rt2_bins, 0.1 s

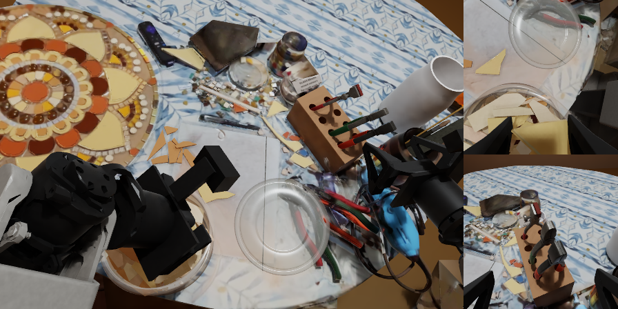R 437 -238 182, 92 1 -38, 0 -100 -4, 89. L 370 99 178, 0 -58 -81, -94 -28 20, 49. Camera 278 165 629, 36 -28 -89, -23 -95 20

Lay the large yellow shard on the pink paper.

0 128 128 128 128 128 128 2 132 121 130 124 126 127 156
